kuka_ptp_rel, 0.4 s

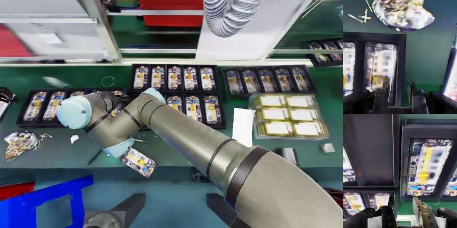R joints 135 -51 84 -150 -114 39, 538 274 119, 57 1 -82, -3 100 0, 32. L joints 120 -59 83 -114 -91 29, 526 752 118, 1 0 -100, -2 100 0, 32. Camera 235 43 699, 36 -1 -93, 0 -100 0

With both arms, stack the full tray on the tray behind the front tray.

R: PTP_REL {A1 0.03, A2 4.16, A3 0.52, A4 -4.75, A5 -0.18, A6 0.13}
R: GRIP(32.4)
L: PTP_REL {A1 0.09, A2 3.39, A3 1.85, A4 -5.24, A5 -0.01, A6 0.09}
L: GRIP(32.2)
